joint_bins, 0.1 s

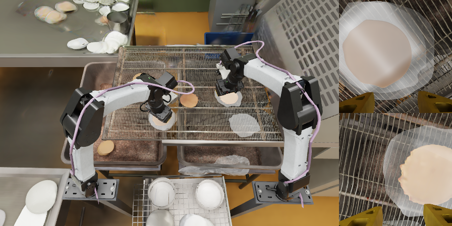R joints 24 122 100 -54 1 5, 426 -188 79, 23 7 -97, 31 -95 0, 36. L joints -42 112 85 -54 0 -5, 298 102 74, 12 -10 -99, -60 -80 1, 37. Camera -160 38 845, 52 3 -85, 2 -100 -2

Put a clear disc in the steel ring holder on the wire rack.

128 128 128 128 128 128 96 128 129 130 127 128 128 97
